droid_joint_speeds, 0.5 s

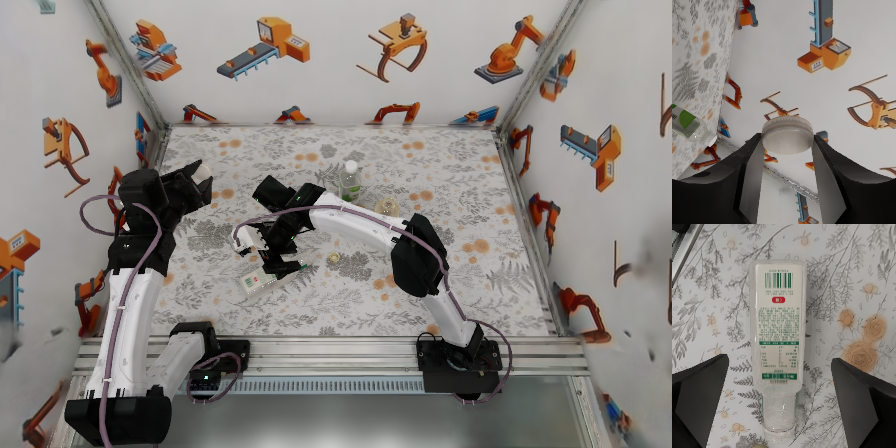R joints 58 126 113 -54 -35 -54, 204 155 106, -32 57 -76, 87 50 1, 85. L joints 3 49 55 -30 0 -109, 318 287 310, 91 4 -41, 37 37 85, 39. Camera -167 5 945, 50 -1 -87, 0 -100 1

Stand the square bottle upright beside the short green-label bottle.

[0.00, 0.02, 0.03, -0.02, 0.00, 0.00, 0.10, 0.00, 0.00, 0.00, -0.01, 0.00, 0.00, 0.65]
